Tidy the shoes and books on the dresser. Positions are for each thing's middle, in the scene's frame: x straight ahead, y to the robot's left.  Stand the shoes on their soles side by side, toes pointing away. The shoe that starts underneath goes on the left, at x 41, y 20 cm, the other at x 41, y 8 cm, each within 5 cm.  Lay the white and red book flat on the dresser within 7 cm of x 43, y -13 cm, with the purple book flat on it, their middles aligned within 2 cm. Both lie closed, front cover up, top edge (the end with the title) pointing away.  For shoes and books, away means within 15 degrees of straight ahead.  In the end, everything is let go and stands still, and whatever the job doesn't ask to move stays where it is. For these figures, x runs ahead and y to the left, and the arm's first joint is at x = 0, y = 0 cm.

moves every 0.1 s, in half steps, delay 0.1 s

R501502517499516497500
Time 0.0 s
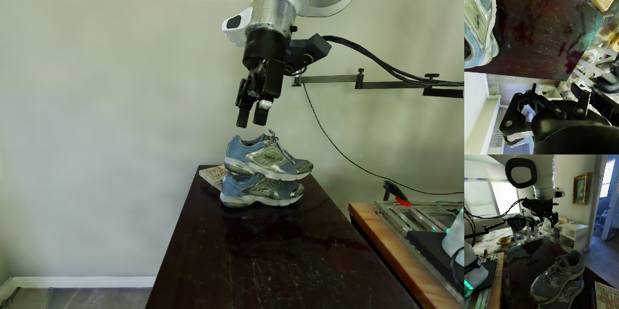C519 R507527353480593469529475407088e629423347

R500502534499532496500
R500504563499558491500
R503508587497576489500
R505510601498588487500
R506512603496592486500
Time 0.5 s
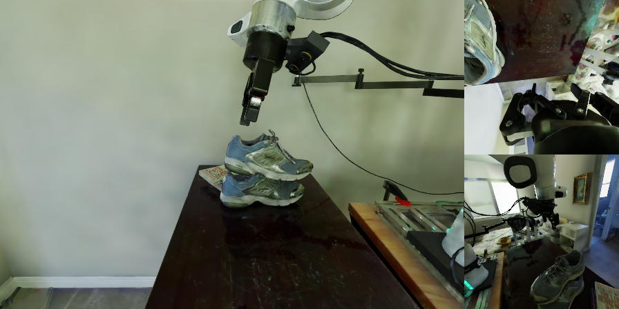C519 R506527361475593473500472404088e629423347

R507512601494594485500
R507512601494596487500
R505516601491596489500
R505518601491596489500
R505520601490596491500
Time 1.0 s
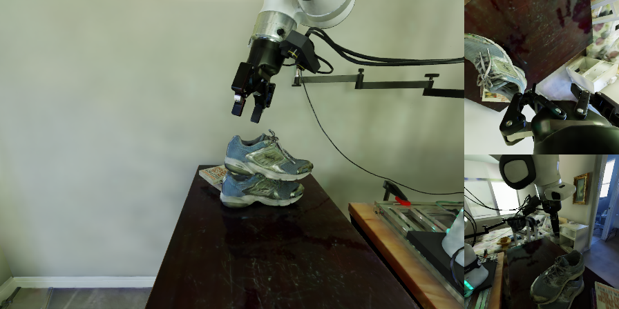C519 R507528379469594484444468424088e628423346

R505522601490596492500
R504522602487596494500
R504524602487596496500
R502524604486598498500
R499524605487598500500
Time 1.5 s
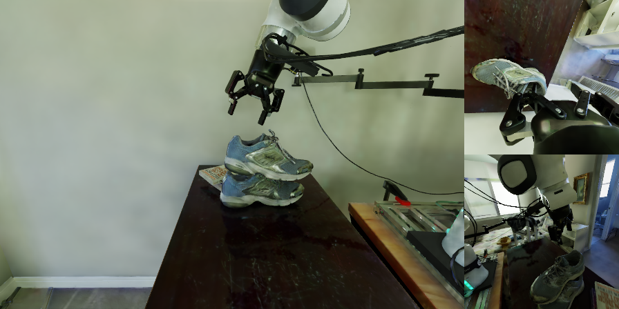C519 R507532398466594495410466474088e624423346

R497518573492568499500
R496512543496538499500
R495504522499518497500
R496500511501510498500
R499498510503506499500
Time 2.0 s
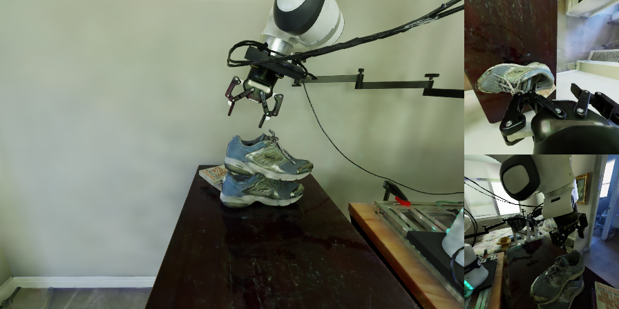C519 R507535407465594502406465507088e619424348

R501498511
R501500509
R500500506
hold
hold
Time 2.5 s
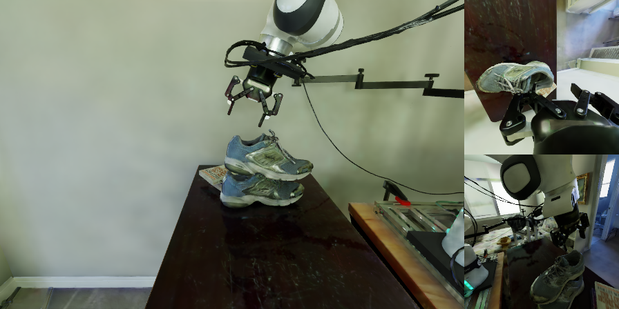C519 R507534409466594503406466509088e619424347

hold
hold
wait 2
R496514501500500500460
R489528503500500500460
R480550504498498499462
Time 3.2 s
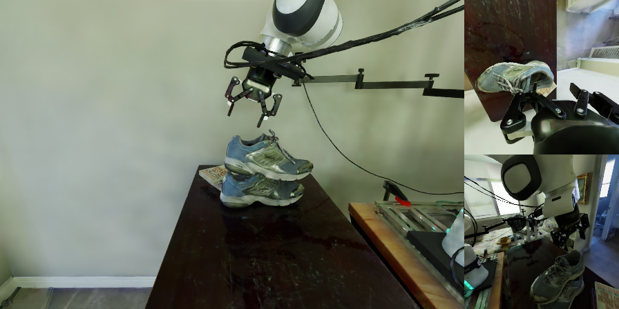C519 R507535409466594504406466509079e618424348

R472568503498498499472
R466576501497498501482
R463576498497496501492
R465566497
R469552498
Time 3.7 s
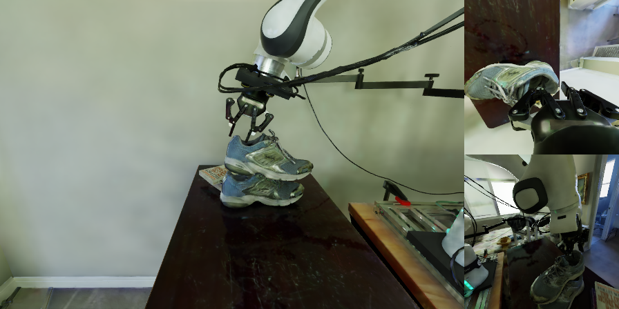C519 R504547410468595504406467510046e608426350

R477530499
R484512497
R489500496
R492494493500496506500
R492494493498496506500
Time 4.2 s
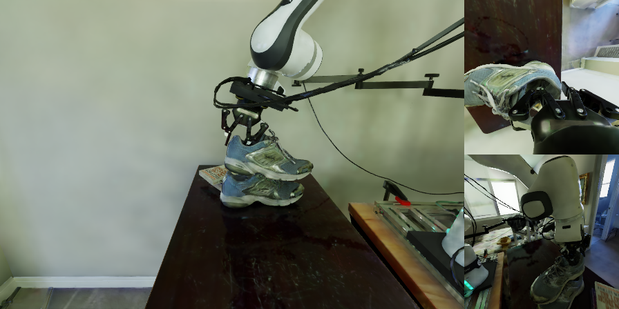C519 R501553411468595504406468510046e602428352

R494496492
R496498492
R499498496
hold
hold
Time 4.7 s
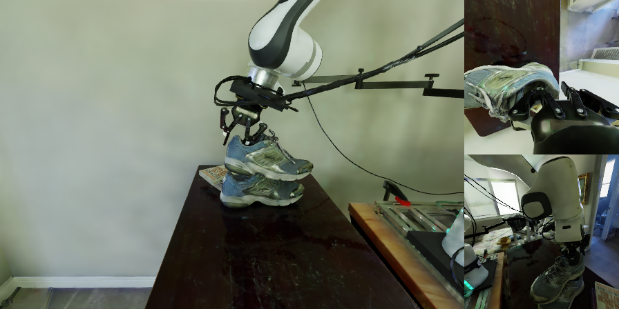C519 R500552410466594502406466508046e602428352

R504498501
hold
hold
hold
hold
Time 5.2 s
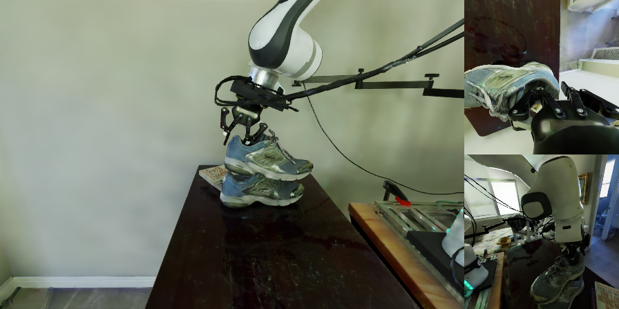C519 R500552410466594503406466508046e602428352

R503498499500502500460
R503498499500502500460
R503498499500502500460
R503498499500502500467
R503500497501500498477
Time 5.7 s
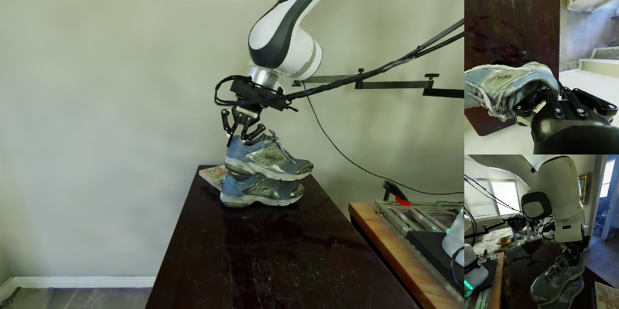C519 R500552410466594503407466508022e602428352

R503500499501500498478
R503498499500500500478
R503498499500502500478
R503498499
R502498501
R500498500
hold
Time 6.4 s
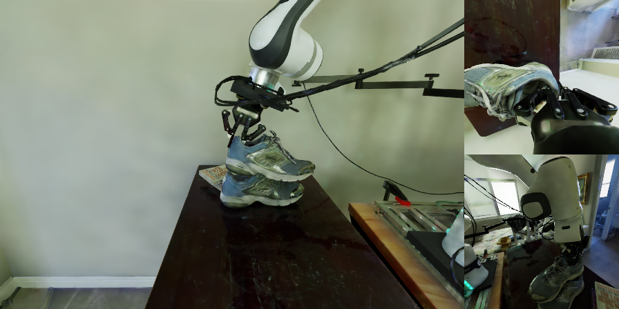C519 R500552410466594503407466509021e602428352

hold
hold
R499482502
R499466502
R504436493500488500490
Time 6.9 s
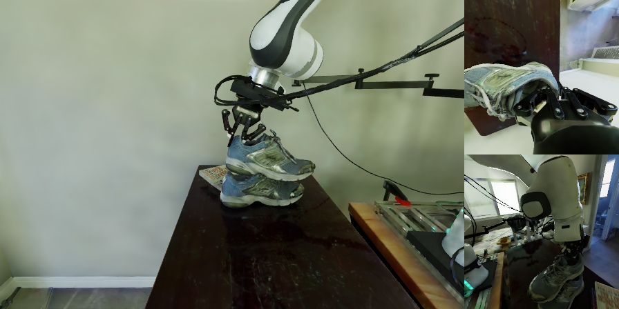C519 R500551410466594503406466509021e603427351

R513414481499478497490
R531422451499448497490
R544434430499420496490
R556458413499398496490
R565476405501388496490
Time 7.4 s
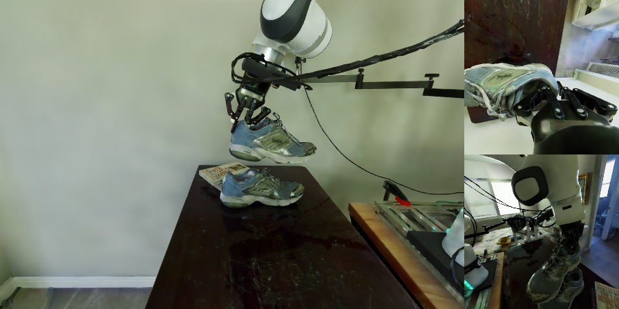C519 R504539404467594496407467484021e613425349

R567490400503384497490
R567498398503384499490
R568506394504382499490
R569510392504382501490
R570516390504382501490
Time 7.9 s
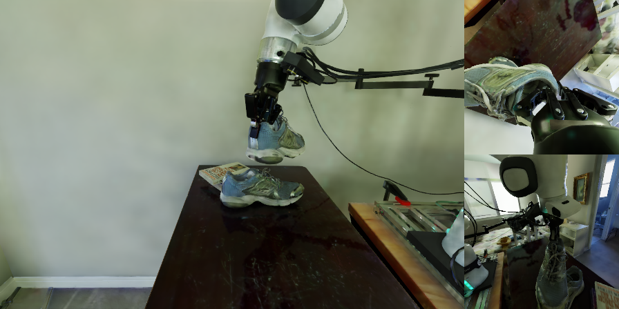C519 R516539385480596479440471426021e623423347

R572520391503382503490
R572522391503382503490
R573522393501382504490
R571520393501382504490
R571518393500382506490
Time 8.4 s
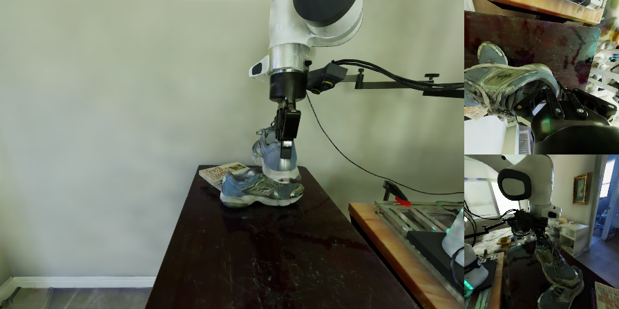C519 R530545364499596473506473404021e629423346

R569518392500382506490
R569518392499384508490
R568524396499384508490
R567530398498384508490
R563546405498382508490
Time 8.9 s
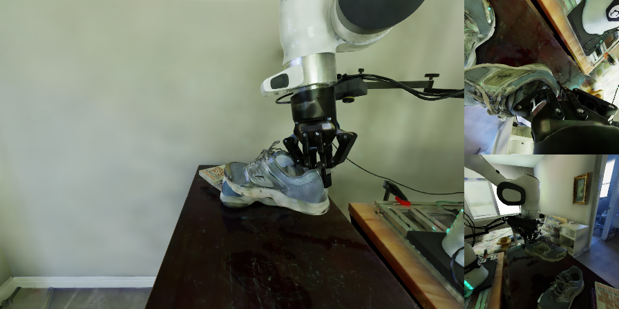C519 R544551343515597480570475433021e634423345

R557564409497382510490
R540584429497402510490
R526598445495422509490
R509598473496450505490
R495596490497470501490
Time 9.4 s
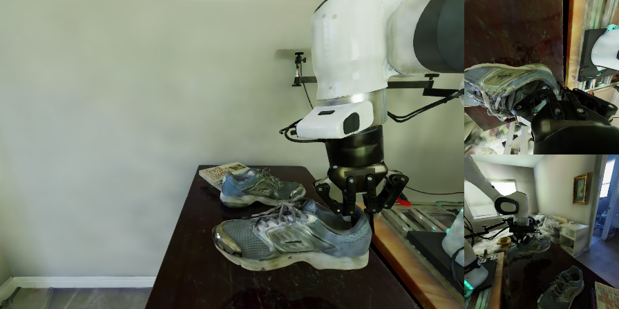C519 R556565328521597491597478486021e631423345

R485576499497484501490
R479562499497490501490
R478546497496494501490
R478538495496496501490
R478524495
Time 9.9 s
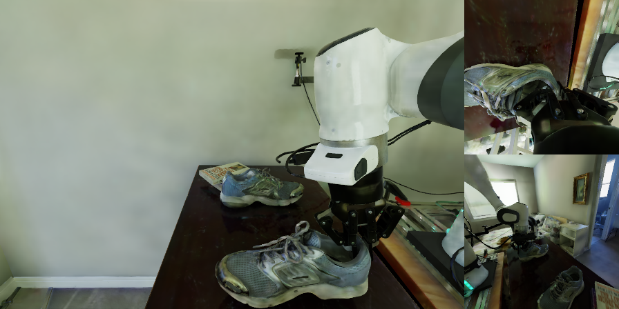C519 R557577328522597494597478495021e619423342

R477514494
R477508494494500500490
R475504494493500502490
R475502494493500502490
R477502494
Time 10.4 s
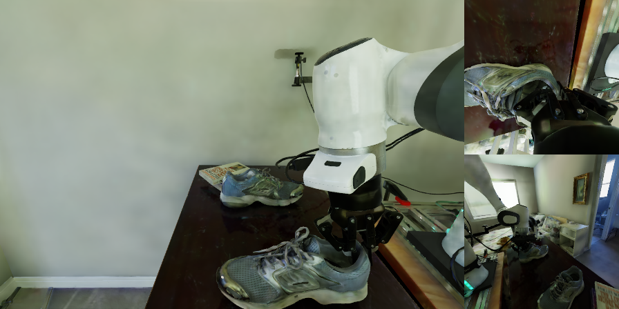C519 R557579328522597493597478496021e615424341

R480502498
R485504499
R493504502
hold
hold
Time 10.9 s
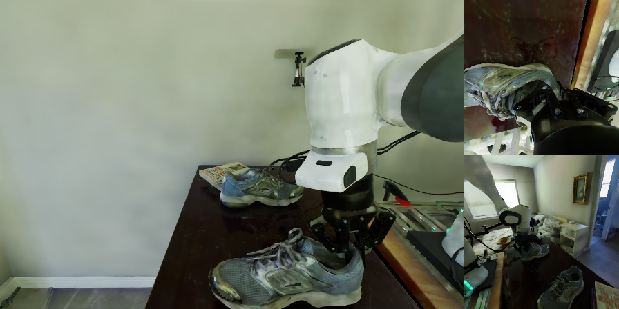C519 R554580327521597491598478496021e613424340

hold
hold
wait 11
R503498499
R504498499
hold
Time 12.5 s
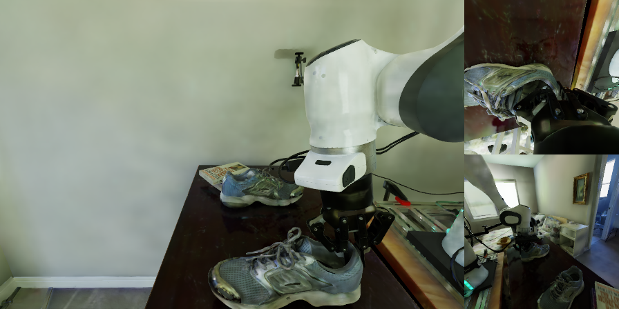C519 R554580327521597491598478496021e613424340

hold
hold
hold
hold
hold
R500500500503498499525
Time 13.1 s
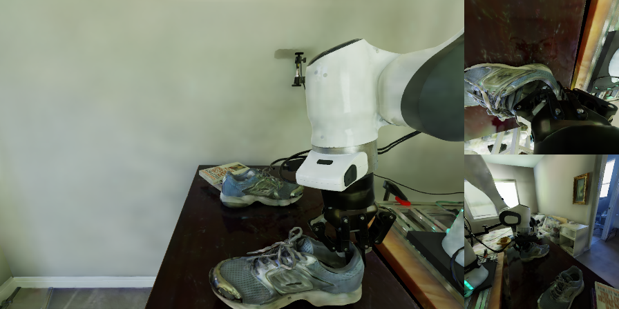C519 R555580327521597491598479496021e614424340

R500500500503498499525
R500500500503498499525
R500502500503498499516
R502504501503500499507
R502504501
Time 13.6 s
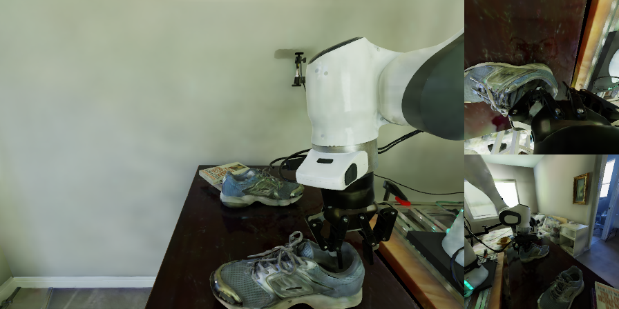C519 R554579327521597491598479497047e614424340

R502504501
R502504501
R502504501
R502504501
R502504501
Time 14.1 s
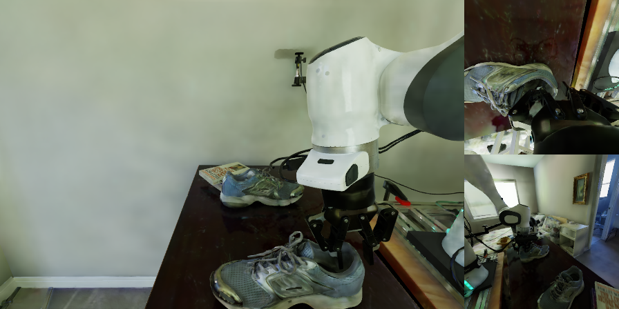C519 R554579327521598492598479497046e614424340

R502504501
R499490504
R494474504
R487446506498502499500
R479422506497504501500
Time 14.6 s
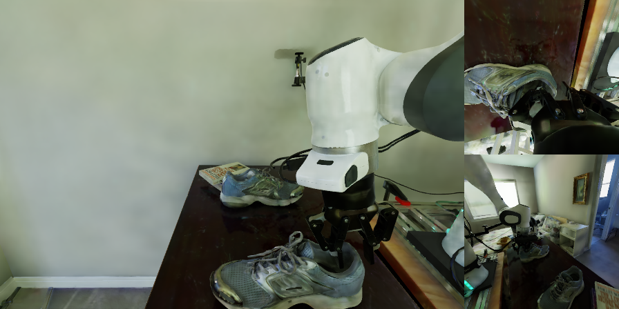C519 R555579328522597493597478496046e615424340

R467404517499534502500
R462396525499560504500
R457404541501582504500
R457416549499594502500
R453434560497602501500
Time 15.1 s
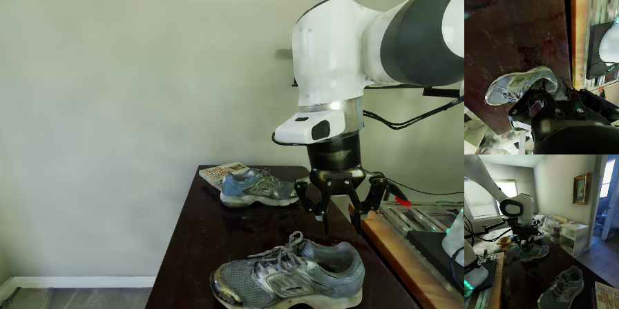C519 R548565333519598489592478467046e625423343

R449448565497606501500
R441466577496606501500
R437478584496606501500
R429488595494608500500
R423496601496608501500
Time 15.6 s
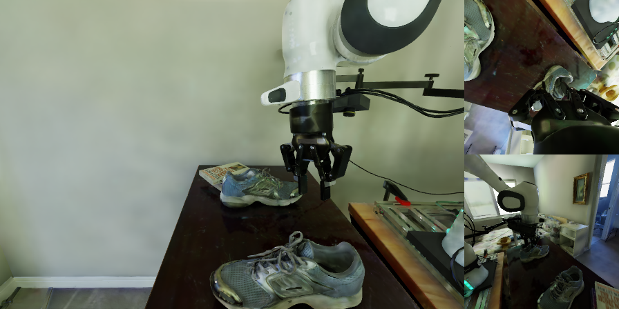C519 R539557348508598482551480416046e629423344

R416504607496608501500
R414508609497606501500
R411510610498606499500
R411510612498608499500
R410510614498608499500
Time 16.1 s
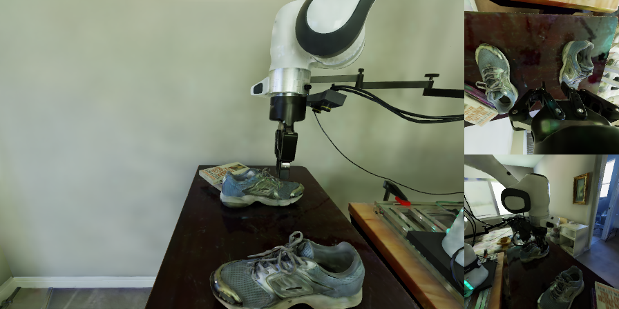C519 R527556369495598481486480403046e621423346

R411510616497608501500
R413510619497608501500
R413512619497608501500
R413516617496606501500
R414522615496606501500
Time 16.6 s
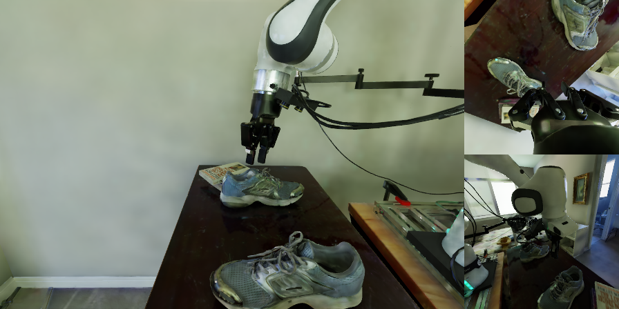C519 R514556390484598488427480435046e609426349

R418528610497604501500
R419534606498604499500
R438528574500572500500
R456522544499542502500
R470512522501520504500
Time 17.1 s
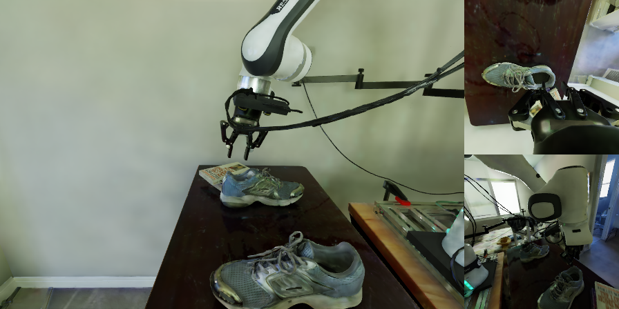C519 R503560407481598497403481487046e596430352

R478504510501510504500
R482500505501506504500
R484498503
R487500502
R491502501
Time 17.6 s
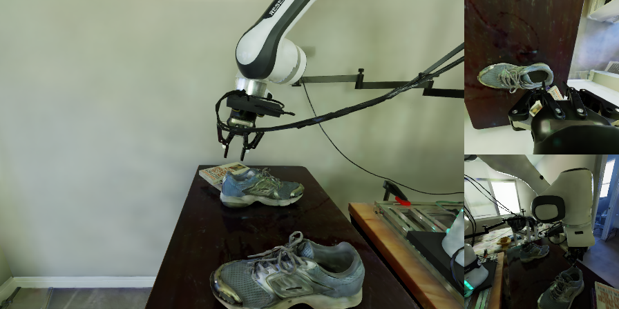C519 R501561409480598498402480494046e593431352

R496504501
hold
hold
hold
hold
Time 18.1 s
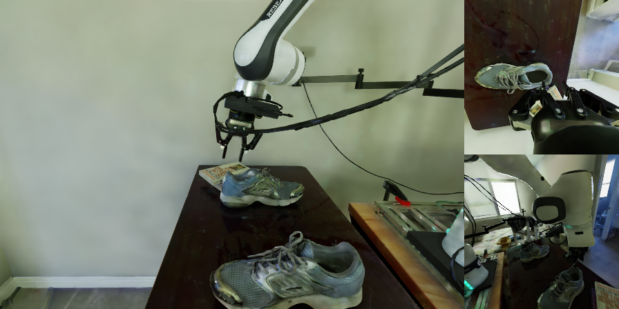C519 R500561409480598499402480494046e592432352

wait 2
R499510497
R495522496
R490542492
R486558491
R482568492
R480572496
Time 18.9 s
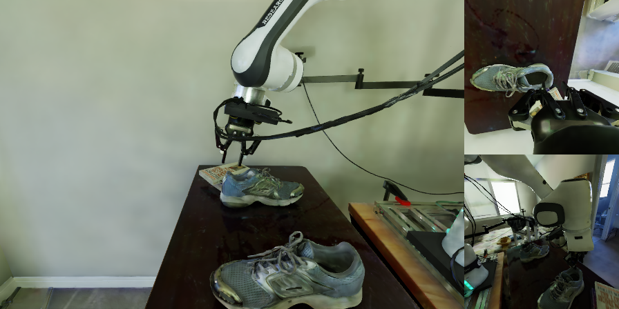C519 R499566409479598498402479494046e588434352

R480568498
R481562500
R484552503
R486542504
R488526504
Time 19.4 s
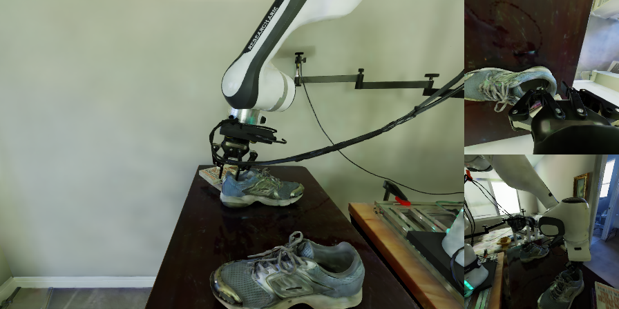C519 R497578408480598499402480494046e580439353

R491514503
R494504500
R496500499
hold
hold
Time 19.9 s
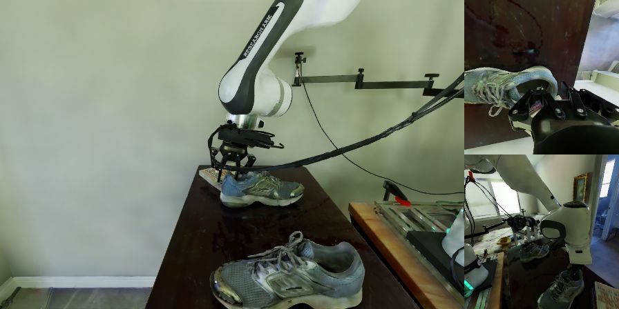C519 R496580408480598499402480494046e578441354

hold
hold
hold
hold
hold
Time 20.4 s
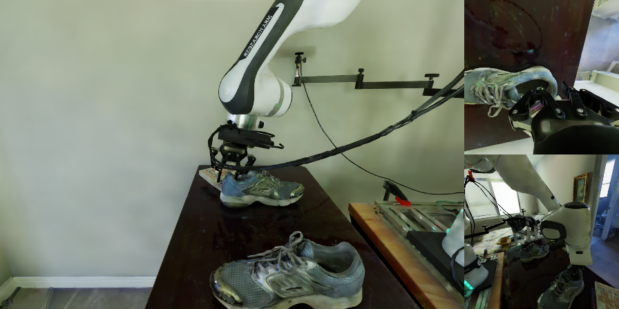C519 R495580408480598499402480494046e578441355

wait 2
R500498500500500500460
R500498500500500500460
R500498500500500500460
R500498500500500500467
R500498500500500500477
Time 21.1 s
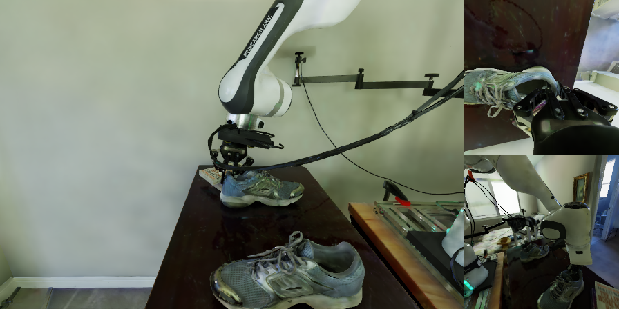C519 R495580408480598499402479494021e578441355

R501498498500500500481
R501498498500500500481
R501498498500500500481
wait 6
R501480498
R501462498
R503430497500496500490
R511404493499492497490
R526382471499466496490
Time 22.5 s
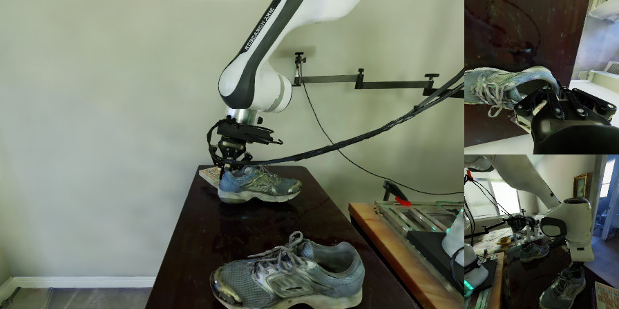C519 R494575408478597499403478492019e581439354

R538368449497442495490
R552370424499418496490
R562376413499404496490
R573400398499396496490
R580420385501392496490
